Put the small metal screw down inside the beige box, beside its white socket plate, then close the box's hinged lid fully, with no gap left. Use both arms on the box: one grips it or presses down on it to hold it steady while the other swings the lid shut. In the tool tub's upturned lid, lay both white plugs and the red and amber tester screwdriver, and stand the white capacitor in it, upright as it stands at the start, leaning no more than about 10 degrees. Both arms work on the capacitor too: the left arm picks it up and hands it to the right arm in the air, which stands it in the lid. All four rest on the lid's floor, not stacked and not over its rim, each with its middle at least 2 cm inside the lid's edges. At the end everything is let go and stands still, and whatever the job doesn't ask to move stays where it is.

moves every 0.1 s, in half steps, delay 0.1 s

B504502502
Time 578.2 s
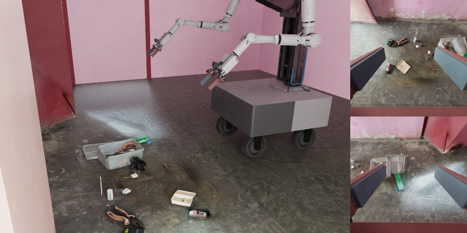C519 R454586801432570478469500595078e590539850 L531593615431569477465497594078e671542658 E500560

R503502497 L495492496 B509504508
R505502497 L495490496 B513506513
R504500499 L498494499 B516508515
L498494499 B517509516
L499494497 B517509517
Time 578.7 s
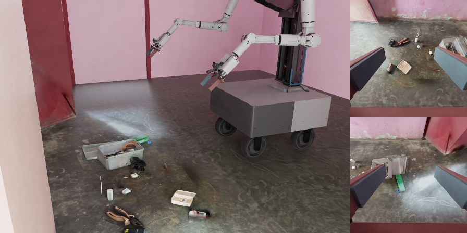C519 R451586795432570477467499594078e587539847 L531593611432569475463497593078e671542657 E500560

L499496497 B517509517
B517509517
B517509517
B517509517
B517509517
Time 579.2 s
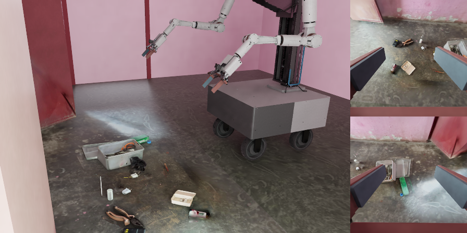C519 R446586783433570474463499593078e579539840 L533592602433569473460497591078e671542653 E500560

B517509517
B517509517
B517509517
B517508517
B517508517
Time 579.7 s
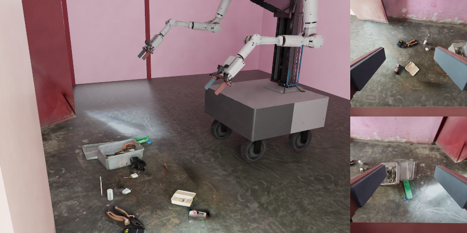C519 R441586770434570471459499591078e572539833 L535592593434569470456497590078e671542649 E500560

B517508517
B517509517
B518509517
B518509517
B518509517
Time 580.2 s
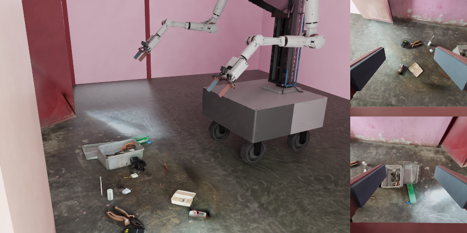C519 R436586757435570469456499590078e564539825 L538592584435569467452497588078e671542646 E500560

B517509517
B517509517
B517509517
B517508517
B517508517
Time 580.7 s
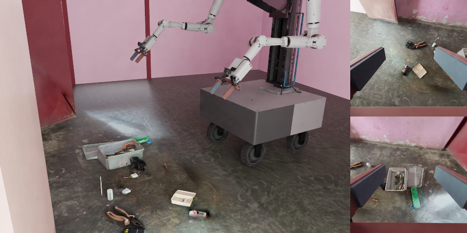C519 R432586744437570466452499588078e558539817 L541592575436569465449497586078e671542642 E500560

B517508517
B517509517
B518509517
B518509517
B518509516
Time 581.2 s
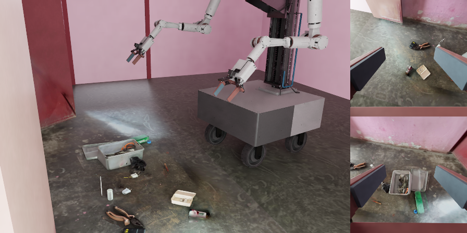C519 R428586731438570464449499586078e551539809 L544592566438569462445497584078e671542639 E500560

B518509517
B517509517
B517508517
B517508517
B517508517
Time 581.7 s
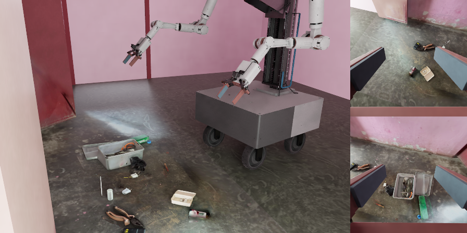C519 R425586718440570461445499584078e545539800 L547592558439569460442497581078e672542635 E500560

B518509517
B513507512
B509504508
B505502504
hold
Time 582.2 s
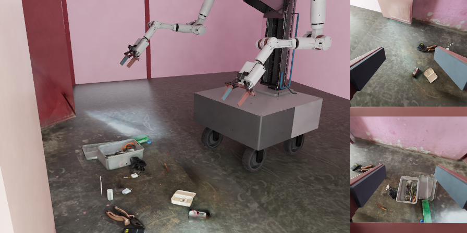C519 R423586707441570459443499582078e540539793 L550592551441569458440497580078e672542633 E500560

hold
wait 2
R506500487500496500500e496500499
R521500456500486500500e487498501
R545502422503472500500e474494502
R568504396504458501500e463492504
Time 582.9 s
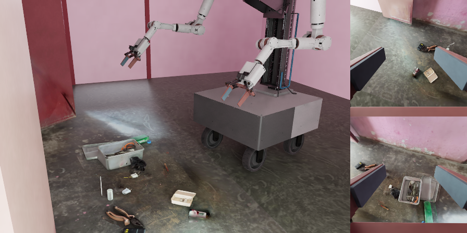C519 R427586700445570455436500577078e538539793 L550592551441569458439497580078e672542633 E500560

R588510386506448502500e454488507
R606524391509444501500e444484510
R616540411512442501500e440482512
R622554437514440500500e438478512
R615564468516442499500e436474514
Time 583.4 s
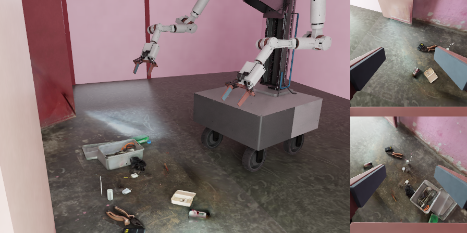C519 R455592672473574438407495535078e524535796 L550592551441569458439497580078e672542633 E500560

R600570500517448497500e435472516
R585574525518454498500e440470516
R566572542517458497500e445470515
R546564552515466496500e452472513
R530554555514476498500e462476512
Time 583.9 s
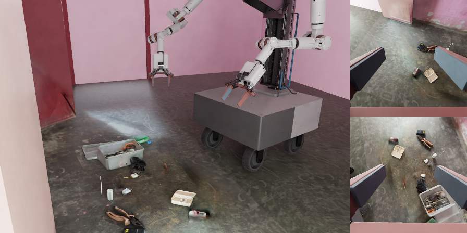C519 R480611675503583445401497489078e509528800 L550592551441569458439497579078e672542633 E500560

R516538543511484498500e471482509
R506522526506490499500e485490504
R500506510e494496501
hold
hold
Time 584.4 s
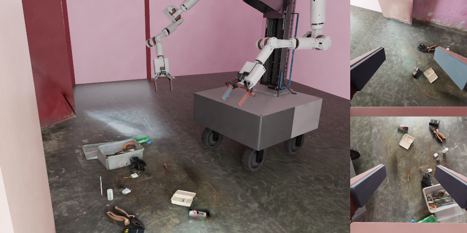C519 R483618683511586451402499478078e504525802 L550592551441569458439497579078e672542633 E500560

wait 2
R500514500e498514499 L500514500e500514500
R500528500e500528497 L500528500e500528500
R500536500e501536498 L500536500e500536500
R500536500e500536497 L500536500e500536500
R500534500e498534499 L500536500e500536500
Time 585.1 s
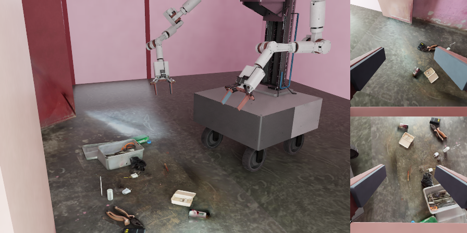C519 R483623683511586451402499478078e504530802 L550597551441568458439496579078e672547633 E500560

R500534500e498534499 L500536500e500536500
R500536500e501536498 L500536500e500536500
R500536500e501536498 L500536500e500536500
R500536500e500536497 L500536500e500536500
R500536500e500536497 L500534500e500536500
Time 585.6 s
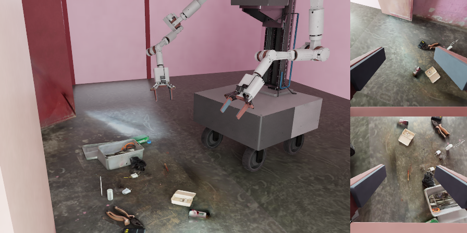C519 R483632683511587451402499478078e504538802 L550606551441568458439497579078e672556633 E500560

R500536500e500536497 L500534500e500536500
R500536500e500536497 L500536500e500536500
R500534500e500534497 L500536500e500536500
R500534500e498534499 L500534500e500536500
R500536500e500536497 L500536500e500536500
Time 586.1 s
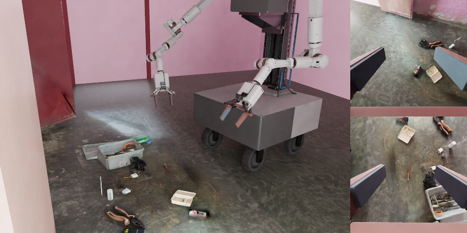C519 R483641683511587451402499478078e504547802 L550615551441568458439497579078e672564633 E500560

R500536500e501536498 L500536500e500536500
R500534500e500536497 L499534502e500536500
R500536500e498536499 L500536500e500536500
R500536500e500536497 L500536500e500536500
R500536500e501536498 L500536500e500534500
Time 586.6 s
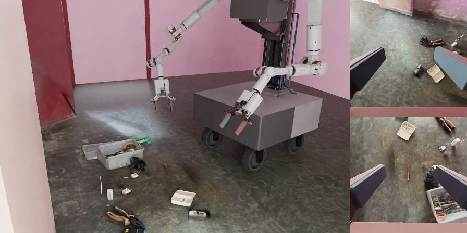C519 R483650683511586451402499478078e504556802 L550624551441568458439497579078e672573633 E500560

R500534500e500534497 L500534500e500534500
R500534500e498534499 L500534500e500536500
R500536500e498536499 L500536500e500536500
R500536500e501536498 L500536500e500536500
R500536500e501536498 L500534500e500536500
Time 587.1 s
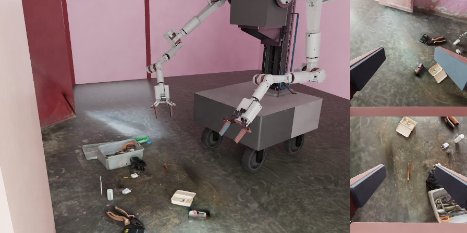C519 R483658683511586451402499478078e504565802 L550632551441568458439497579078e672582633 E500560

R500536500e498536499 L500534500e500536500
R500534500e498536499 L500536500e500536500
R500534500e501536498 L500536500e500536500
R500536500e501536498 L500536500e500536500
R498536499e498534499 L500534500e500536500
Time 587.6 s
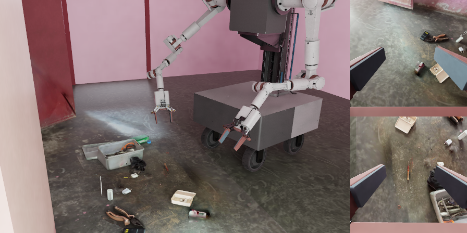C519 R483667683510586451402499478078e504573802 L550641551441568458439497579078e672591633 E500560

R500536500e498534499 L498534499e498536499
R500536500e500536500 L498536499e498536499
R500536500e501536498 L500536500e500536500
R500534500e500534500 L500534500e500534500
R500534500e500534500 L500534500e500534500
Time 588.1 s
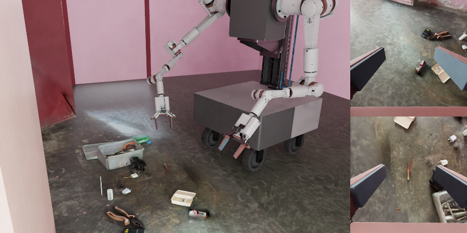C519 R483676683510587451402499478078e504582802 L550650551441568458439497579078e672599633 E500560

R500536500e500536500 L500534500e500536500
R500536500e500536500 L500536500e500536500
R500536500e500536500 L500536500e500536500
R500536500e500536500 L500536500e500536500
R500534500e500534500 L500536500e500534500
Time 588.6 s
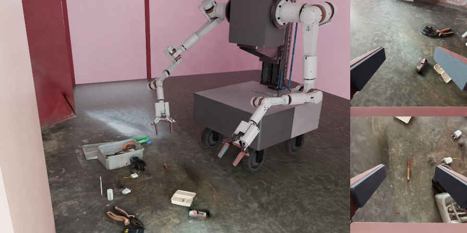C519 R483685683510587451402499478078e504591802 L550659551441568458439497579078e672608633 E500560

R499534502e500534500 L500536500e500534500
R500536500e500536500 L500534500e500536500
R500536500e500536497 L500534500e500536500
R500536500e500536500 L499536502e500536500
R500536500e498536499 L500536500e500536500
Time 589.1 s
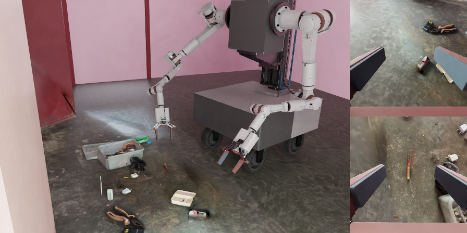C519 R483693683510587451402499478078e504600802 L550667551441569458439497579078e672617633 E500560

R500536500e500536500 L500534500e500536500
R500534500e501536498 L500534500e500534500
R500534500e501534498 L500536500e500534500
R500536500e498534499 L500536500e500536500
R500536500e498536499 L500536500e500536500
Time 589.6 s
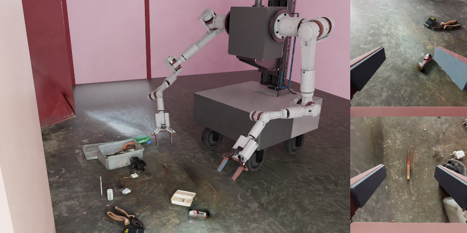C519 R483702683510586451402499478078e504608802 L550676551441569458439497579078e672625633 E500560

R500536500e501536498 L500536500e500536500
R500536500e501536498 L500536500e500536500
R500534500e498536499 L500534500e500536500
R501534498e498536499 L500534500e500536500
R500536500e498536499 L500536500e500536500
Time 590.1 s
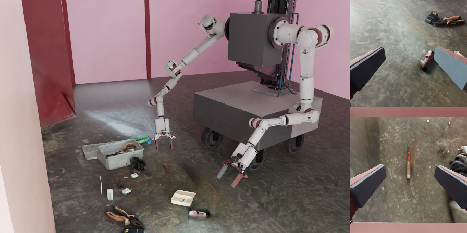C519 R483711683510586451402499478078e504617802 L550685550441568458439497579078e672634633 E500560

R500524500e501524498 L500524500e500522500
R500512500e501512498 L500512500e500510500
R500506500e498506499 L500506500e500506500
R500506500e498508499 L501506498e500508500
R500506500e497508500 L500506500e500510500
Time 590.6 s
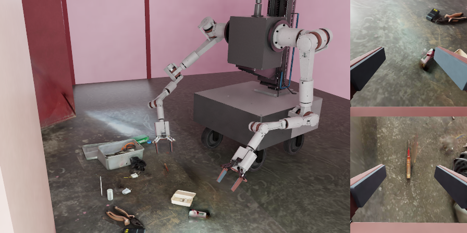C519 R483715683510587451402499478078e504621802 L550689550441568458439497580078e672638633 E500560

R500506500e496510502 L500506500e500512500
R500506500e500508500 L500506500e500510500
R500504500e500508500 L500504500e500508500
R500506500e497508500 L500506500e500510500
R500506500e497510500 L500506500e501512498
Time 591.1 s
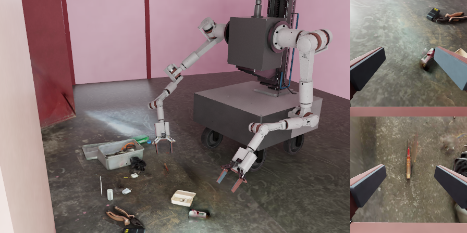C519 R483716683510586451402499478078e504622801 L550690550441569458439497579078e672639633 E500560

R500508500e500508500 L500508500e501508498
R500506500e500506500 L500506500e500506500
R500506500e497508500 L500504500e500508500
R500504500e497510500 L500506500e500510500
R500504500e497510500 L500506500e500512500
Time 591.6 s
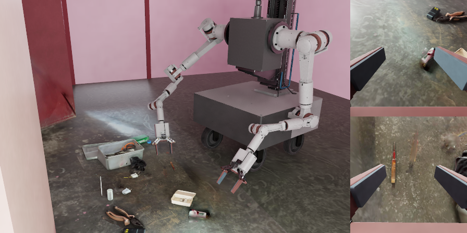C519 R483718683510586451402499478078e504623801 L550692550441568458439497579078e672640633 E500560

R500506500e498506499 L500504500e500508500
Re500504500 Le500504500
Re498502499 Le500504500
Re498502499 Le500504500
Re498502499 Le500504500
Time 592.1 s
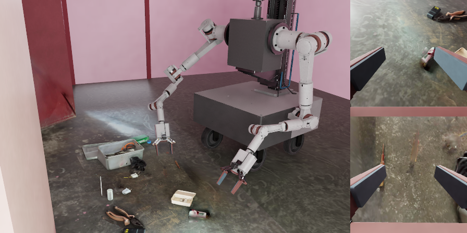C519 R483718683511586451403499477078e504624802 L550692550441568458439497579078e672641633 E500560

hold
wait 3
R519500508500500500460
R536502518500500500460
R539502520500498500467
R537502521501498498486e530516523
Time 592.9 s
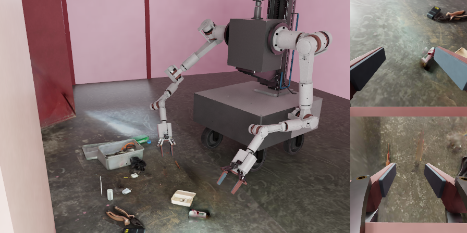C519 R488718685511586451403499478043e505625805 L550692550441568458439497579078e672641633 E500560

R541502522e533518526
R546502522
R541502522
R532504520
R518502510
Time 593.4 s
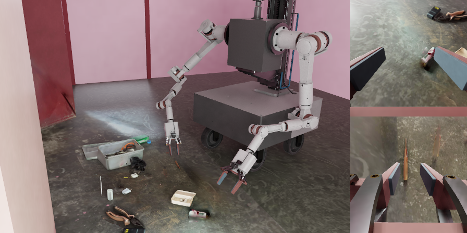C519 R499718691512587451403500477035e511627812 L551692550441568458439497579078e672641633 E500560

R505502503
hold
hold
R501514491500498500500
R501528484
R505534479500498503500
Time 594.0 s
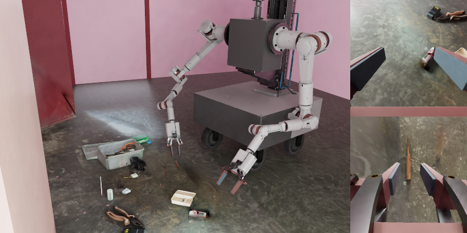C519 R500720691512587451403500477035e512628812 L550692550441568458439497579078e672641633 E500560

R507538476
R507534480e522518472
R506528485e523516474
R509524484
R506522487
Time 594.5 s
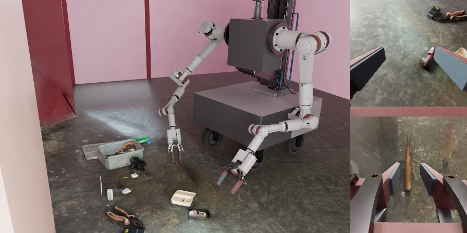C519 R501729686511587452403499476035e516631805 L550692550441568458439497579078e672641633 E500560

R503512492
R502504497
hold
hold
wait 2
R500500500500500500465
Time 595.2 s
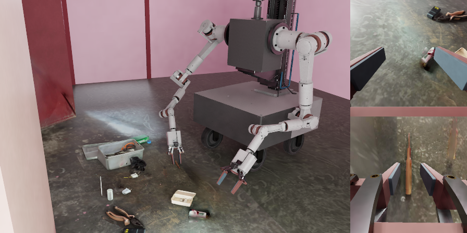C519 R501731684511587452403499476035e517632802 L550692550441568458439497579078e672641633 E500560

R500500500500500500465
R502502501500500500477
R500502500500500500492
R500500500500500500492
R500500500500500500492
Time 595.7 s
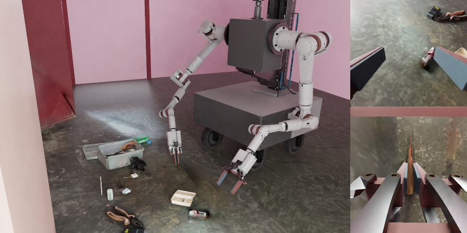C519 R501731684511587452403499476009e517632803 L550692550441568458439497579078e672641633 E500560

R499482504
R497462508
R484460530500508500492
R470466553500518500492
R458476581500522500492
R452486603500524500492
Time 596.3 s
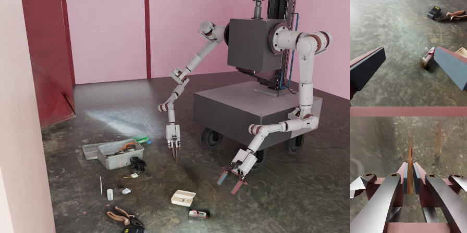C519 R498722692507587451401499484009e516629813 L551692550441568457439497579078e672641633 E500560

R446492614500522500492
R446498618500520500492
R445496616502532501492
R446496614503544500492
R449496614501542498492
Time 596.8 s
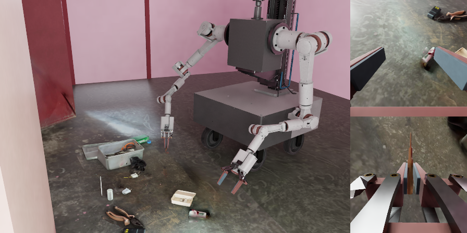C519 R483719721494587450401499511009e520622838 L551692550441568457439497579078e672641633 E500560

R448498615500540500492
R448500615500536500492
R448500615501532498492
R447500620503532500492
R448498615502534501492
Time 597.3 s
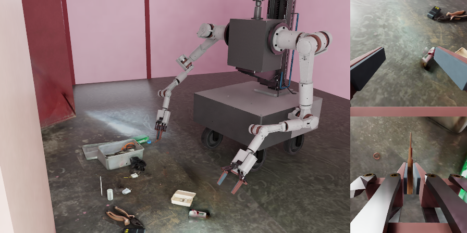C519 R469718751477586455411500545009e527612857 L551692550441568457439497579078e672641633 E500560

R448498615500534500492
R451500615501532498491
R447500617503534500492
R448498612500538500492
R449498611500544500492
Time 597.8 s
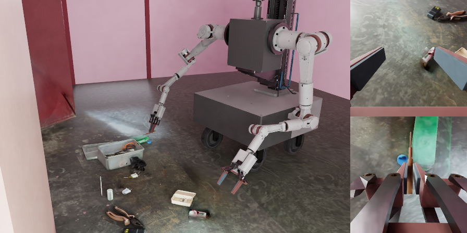C519 R454717781464586465431500572009e532603868 L551692550441568457439497579078e672641633 E500560

R450498612502550501491
R449496611502536501492
R450498609500522500492
R449496611500520500491
R452496606501520498491
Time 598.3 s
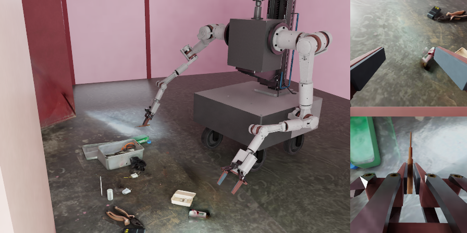C519 R440716811454586479459500591009e535597873 L551692550441568458439497579078e672641633 E500560

R459496589501520498492
R465496571500518500492
R474498550500514500491
R483498535502510501492
R491498516
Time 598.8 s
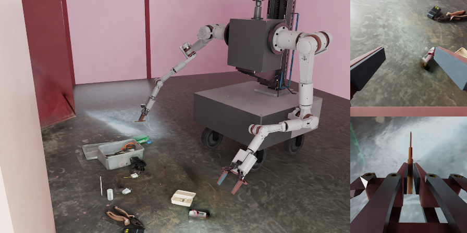C519 R431715832452587487474500597009e534594875 L551692550441568458439497579078e672641633 E500560

R499500504
hold
hold
B505502505
B510503510
B515504515
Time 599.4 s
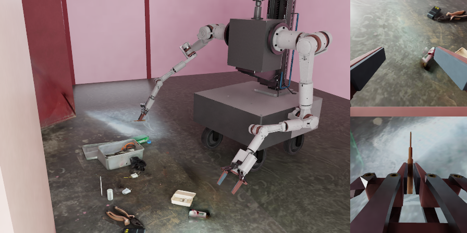C519 R430715832451586488475500597009e533593874 L551692550441568457439497579078e672641632 E500560

B518504517
B519504519
B519504519
B519504519
B519504519
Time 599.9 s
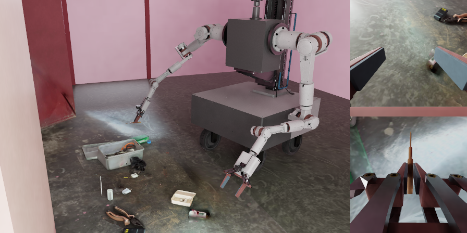C519 R422715820452586486471500596009e524593867 L554692543443568455436497577078e672641630 E500560

B519504519
B519504519
B519504518
B519504518
B520504518
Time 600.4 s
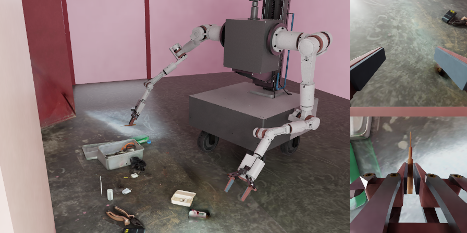C519 R414715807452586484467500594009e513593857 L558692535445568453433497574078e672641628 E500560

B520504519
B520504519
B519504519
B519504519
B519504519
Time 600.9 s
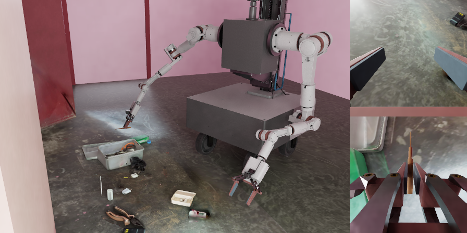C519 R406715793453586482463500593009e503593848 L562692528447568450430497571078e672641625 E500560

B519504519
B519504519
B519504519
B519504519
B519504518
